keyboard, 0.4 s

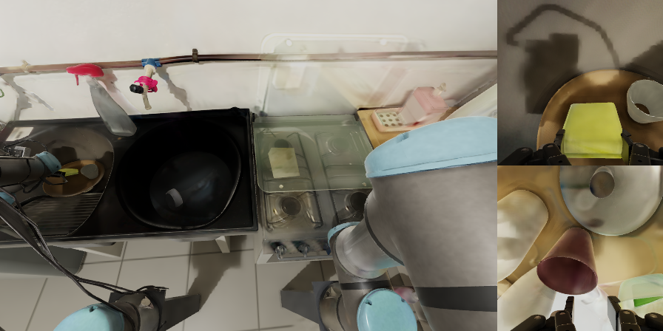R 721 519 237, 36 76 54, -91 15 38, 40. L -837 847 438, 6 92 39, 99 -1 -13, 61. Camera 745, 3 86 51, 100 -3 0

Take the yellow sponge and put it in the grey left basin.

R> d8 f42 w18 L> a1 r25 s10 z19
